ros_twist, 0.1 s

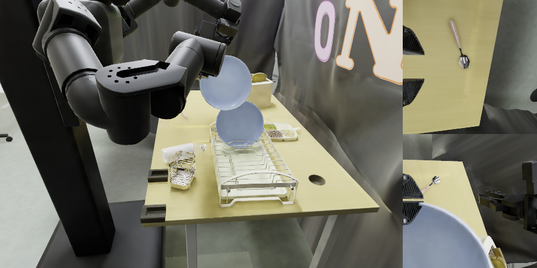R 343 67 360, 9 90 -42, 94 -21 -26, 4. L 380 416 299, -39 44 -81, 3 89 46, 32. Camera 269 -828 614, 7 86 -50, 100 -8 0

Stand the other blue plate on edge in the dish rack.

right_twist: {linear: {x: 0.035, y: -0.012, z: -0.026}, angular: {x: 0.08, y: 0.07, z: -0.10}}
right_gripper: {position: 0.000}
left_twist: {linear: {x: 0.000, y: 0.000, z: 0.000}, angular: {x: 0.00, y: 0.00, z: 0.00}}
left_gripper: {position: 0.033}
